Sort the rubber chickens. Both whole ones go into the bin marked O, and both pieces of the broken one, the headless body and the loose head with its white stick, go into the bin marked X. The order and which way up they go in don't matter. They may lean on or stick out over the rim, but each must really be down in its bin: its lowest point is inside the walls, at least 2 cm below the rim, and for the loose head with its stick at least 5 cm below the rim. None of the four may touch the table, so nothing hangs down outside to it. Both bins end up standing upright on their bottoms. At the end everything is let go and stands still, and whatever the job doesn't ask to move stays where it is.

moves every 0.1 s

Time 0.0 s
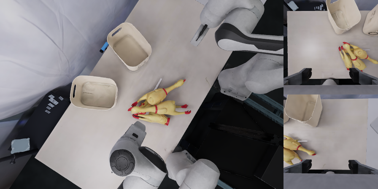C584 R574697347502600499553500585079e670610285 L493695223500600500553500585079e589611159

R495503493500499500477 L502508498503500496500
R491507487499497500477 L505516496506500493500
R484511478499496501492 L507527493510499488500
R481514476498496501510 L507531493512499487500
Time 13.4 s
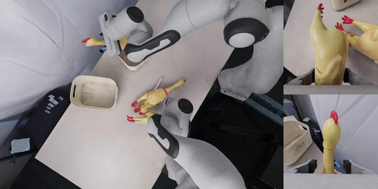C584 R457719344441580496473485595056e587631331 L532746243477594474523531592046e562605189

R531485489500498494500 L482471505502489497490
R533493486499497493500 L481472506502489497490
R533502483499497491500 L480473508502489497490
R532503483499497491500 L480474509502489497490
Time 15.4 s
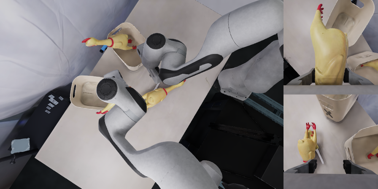C584 R516732308495599485451511586056e611610313 L486707277512599506459500591046e550606191

R528511482500498496500 L473496523508491494490
R529511482500498496500 L472496523508492493490
R528511483500498496500 L474498520507493494490
R527511482500498496500 L476500517506493494490
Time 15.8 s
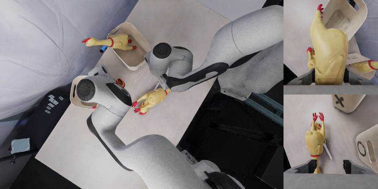C584 R528737301502599485449514585056e613608310 L475705286519596519448494585046e542608197

R527512482500498497500 L484501512504495496490
R526511483500498498500 L489501508503497497490
R517506489 L494500503
R514505492500499499500 L497500501
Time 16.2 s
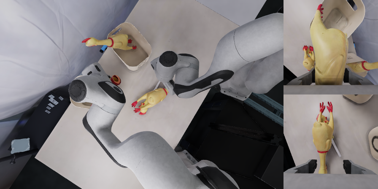C584 R536741295506599485447515583056e615607307 L472705289522595523444492583046e538610199

R513505493 L498501499
R516507491499499498500 L499501500
R512504492 L499501500
R507502496
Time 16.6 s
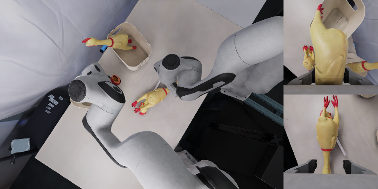C584 R541743292508599485447517583056e616607306 L472705289522595523444493583046e538610199

R506502497
R507502496500500499500
R507502496
R507502496
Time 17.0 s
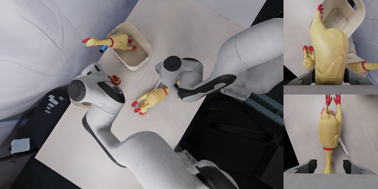C584 R543744291509598485446518583056e616607306 L472705289522595523444493583046e538610199

R507502496500499500500
R507502496
R504501498
hold
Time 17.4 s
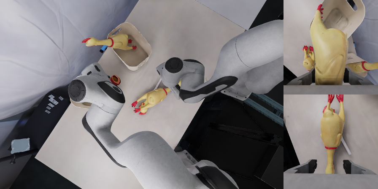C584 R545744290509598485446518582056e616607305 L472705289522595523445493583046e538610199

hold
hold
R501507500 L491504503503496498490
R502514500501501500500 L483507506505494495490
R503526498 L473512509508491493490
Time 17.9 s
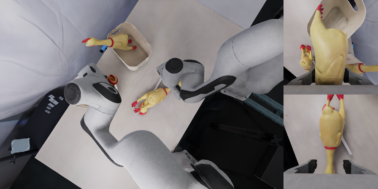C584 R545746290509598485446518582056e614608306 L468706290523593527440492580046e536611200

R502531497 L470512510510490491490
R502533496500501499500 L468512510511489491490
R501531497 L468513509510489491490
R501528496 L468513508509489491490
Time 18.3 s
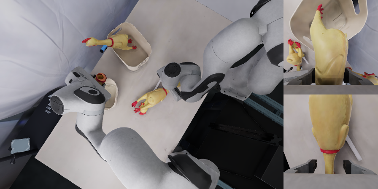C584 R547760288510598485447518583056e601615313 L454713293529584545425491566046e524618204

R501526496 L469512508509489491490
R501520497 L468513505508489491490
R500515498 L468514505507488491490
R499507500501500501460 L468515505506488491490
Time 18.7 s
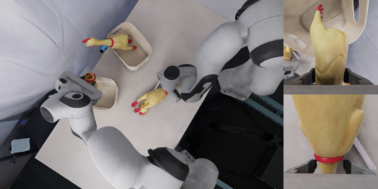C584 R547768287510598485447518583049e594619313 L440719295531575559414495551046e513626206

R500503500501500501460 L469515505505489492490
R500500500501500500460 L470518503501490493490
R501500500500500499470 L471520503497490493490
R500500501500500499471 L479523503495493495490
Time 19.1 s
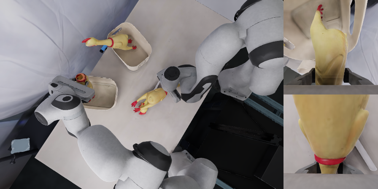C584 R547768287509598485447517583028e593620313 L428727296529571564407504537046e505635208

R500500501500500500472 L485524502495496497490
R500493501500500500472 L493521501497498499490
R500485501 L496516501
R500472504501500499490 L499507501500499501529
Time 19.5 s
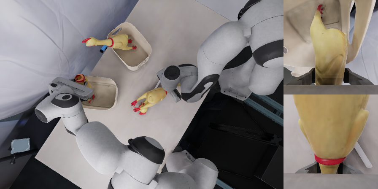C584 R547765288509599486447517583028e597617313 L426734296529573562407508535046e502640211

R499466506 L499505500500499501529
R499465510501500497490 L499504500500500501528
R498467513500501497490 L500502500500500500509
R497469516501500496490 L498491496
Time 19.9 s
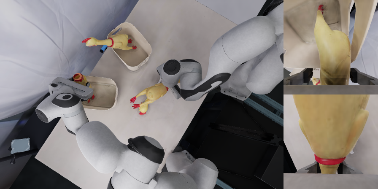C584 R546751293513598488449517584028e610610310 L425735296528573562406507534074e502640211

R496470517501500497490 L497485492
R497472518502500495490 L498474487499500501500
R495472519501500496490 L500470484497501502500
R495472521502500495490 L508470486494501505500
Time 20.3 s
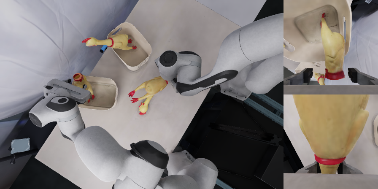C584 R544740301518598491450517585028e619606306 L424724291527575560406506535074e505634208

R495473522502500495490 L514471489493501506500
R496474523502500495490 L525480495492501507467
R494475523502500495490 L531486496491501507467
R494475524502500495490 L534497497491501506482
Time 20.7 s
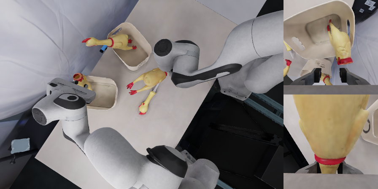C584 R543730309524597493452518586028e623605304 L432717289522583552407502536038e514625207

R494475523502500494490 L535500498491501505500
R494475525503500494490 L534505499492502503507
R495476525503500494490 L533507499492502503500
R494477525503500494490 L533508499493501503500
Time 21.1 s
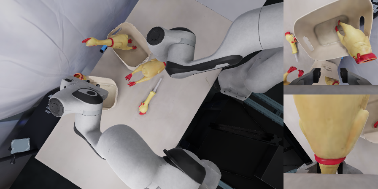C584 R540719321533595498454518587028e623605306 L448718290519589540408502539041e524619207

R494478525503500493490 L533509499493501503500
R492478526503500492490 L533510499494501503500
R492479526503500492490 L532511499493501503500
R492480527504500492490 L531511499494501503500
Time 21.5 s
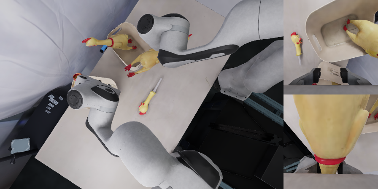C584 R538711332542591503456518588028e620606310 L461723290517593532409503541041e530616207

R492480527504500491490 L532511500494501502500
R490481527504500490490 L531512499494501502500
R489482528504500489490 L531513498494501502500
R488487526505499488490 L532513499494501503500
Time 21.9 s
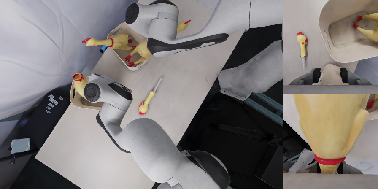C584 R535703344555583509459518589028e612609316 L474728291515596523409504542041e534614207

R487491524506499488490 L532513499495501503500
R487497515505499490490 L531514499495501503500
R490500509504499492490 L530514498495501502500
R495500502502500496490 L530514498495501503500
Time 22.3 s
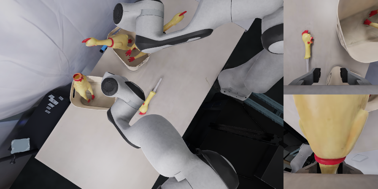C584 R531703350565574515461516590028e604615322 L487734291513598516410505544041e538614209

R497499499 L530514499496501503500
R499499498 L530515498496501503500
L530516497496500503500
L529516498496500503500
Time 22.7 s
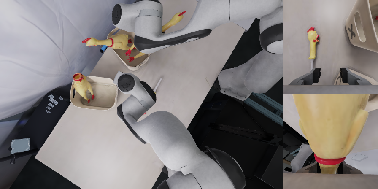C584 R531702350565574515461516591028e603615322 L500740290510599509410504544041e541614211

L530517499497501503500
L528517499497501503500
L527517498497500504500
L528517498497500504500
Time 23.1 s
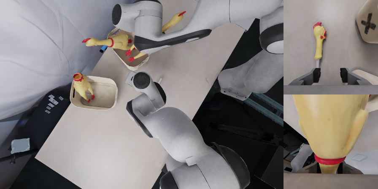C584 R531702350565574515461517590028e603615322 L512747290506600505411503545041e544615214

L527517498498500504500
L516511499
L512509498499500502500
L510507498498500502500
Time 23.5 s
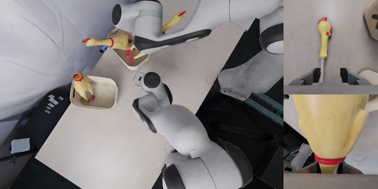C584 R531702350565574515461517590028e603615322 L519752290503600502411501545041e546616217

L515509498
L513508500
L505505499500500501500
L504504499
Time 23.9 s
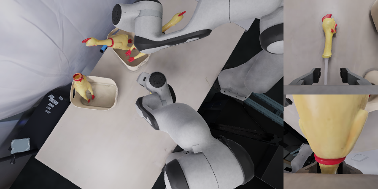C584 R531702350565574515461517590028e603615322 L524754289502600501411501545041e547616219

L506504500499500501500
L507505499
L505505499499500502500
L505504499
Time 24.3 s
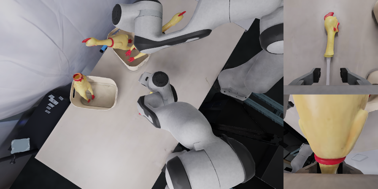C584 R531702350565574515461517590028e603615322 L526756289500600500411500545041e548617220

L505503499
L503502499
hold
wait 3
R495505504499499496490 L501508500
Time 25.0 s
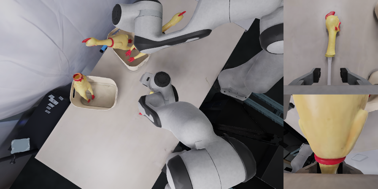C584 R531702350566574515461517590028e601617323 L527757289500600500411500545041e548618221

R490511508499498492490 L502514501
R480516515499498487490 L502525502500501500500
R476517519499498485490 L501529503
R481519507503499489490 L500529502
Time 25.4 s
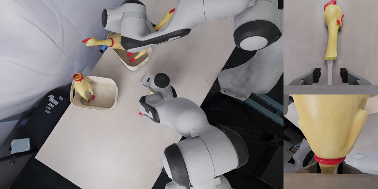C584 R524709355577562515462525589028e589627327 L528767289499600499411500546041e547623227

R489524493507499495490 L501525502
R496529483510499499490 L501517502
R497531487510500501490 L501513502
R497531494507501501490 L500507501500500500460
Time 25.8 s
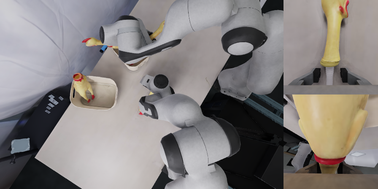C584 R522720349578558523462515591028e583633326 L528774289499600500411500546034e546628233

R498529497505501501490 L500503501500500500460
R498521498504501501490 L500499501500500499473
R499517499 L500499501500500499487
R500509501501500500529 L500499500500500499488
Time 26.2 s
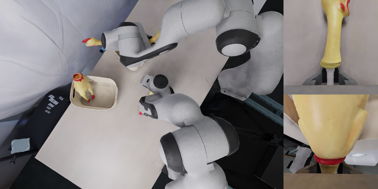C584 R522728348578557524464511592028e580636326 L528774290500600500411500546011e545628233

R499505502500500501529 L501499500500500500489
R499504501500500501528 L501499500500500500489
R500502501500500500508
hold
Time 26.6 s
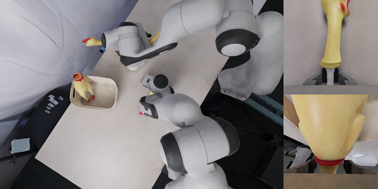C584 R522729348578558524464511592057e580637326 L528774290500600500411500546011e546628233

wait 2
L499492500
L499484500
R494493499500499501500 L496472501
R489485498 L494467501
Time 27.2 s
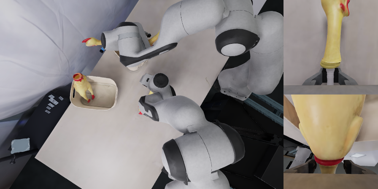C584 R520727348578558524463511592057e581636326 L527766290500600500411500546011e547623228

R490473500498500507500 L489466502501501500490
R494467503496501512500 L487468502
R500469504494501517500 L483471503501501500490
R504476504494500518500 L482471504501501501490
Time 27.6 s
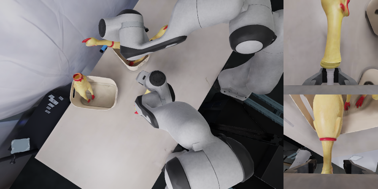C584 R517715350566573520462509592057e589627325 L521753291500600502412499547011e547617219

R504487500494500519500 L480472506502501501490
R505487499494500519500 L479473505502501500490
R504486499494500519500 L477474505502502500490
R504486498494500519500 L477474506
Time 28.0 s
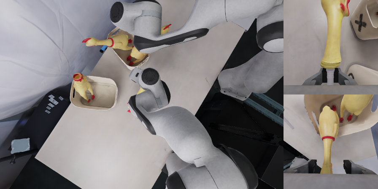C584 R517709350543589514460506591057e603615322 L512742293499600505413497549011e547613212

R503488497494500520500 L477474506502501500490
R503488499494500520500 L477475507503501499490
R504489499494499517500 L475476506504501499490
R504491498495499514500 L475478506504501499490
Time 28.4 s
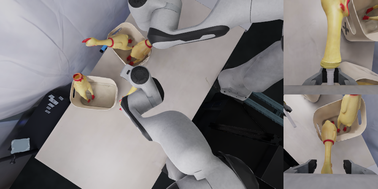C584 R518704350521598507458503591057e615609317 L503732295499600509413495550011e546611208

R502496498497500508500 L474478507505501498490
R501499498 L473480507506501497490
L473483507507501497490
L476487506507500497490
